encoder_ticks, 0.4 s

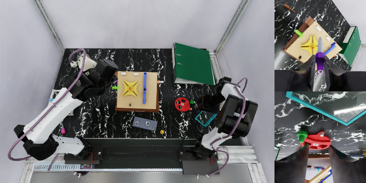R joints -23 93 55 -53 -11 81, 262 -344 59, 7 18 -98, -97 24 -3, 40. L joints -46 74 92 -67 -41 -80, 275 143 349, 82 9 -56, 47 -67 57, 17. Camera -178 10 968, 51 1 -86, 0 -100 -1
1782,3107,2671,1450,1922,2965,40,1521,2895,3099,1290,1581,1135,17

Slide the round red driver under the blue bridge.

1782,3106,2665,1445,1931,2974,40,1521,2895,3099,1290,1581,1135,0
